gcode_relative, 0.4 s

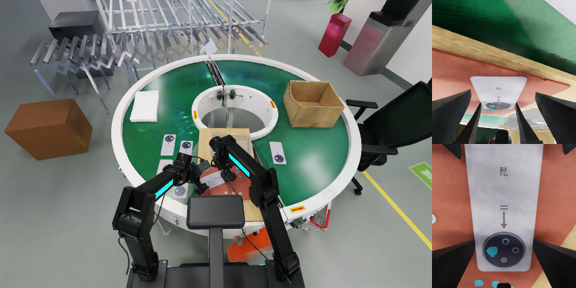R 411 -37 72, 1 -4 -100, 90 43 -1, 74. L 371 62 86, 30 -56 -77, 88 47 0, 83. Camera -104 27 922, 64 -2 -76, -1 -100 2

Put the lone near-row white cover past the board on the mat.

T1 G91 G1 X-0.1 Y0.2 Z-0.1 A0.0 B0.0 C0.0 S59.0
T2 G91 G1 X-2.6 Y-1.5 Z-2.9 A-0.1 B-0.4 C-0.7 S83.8
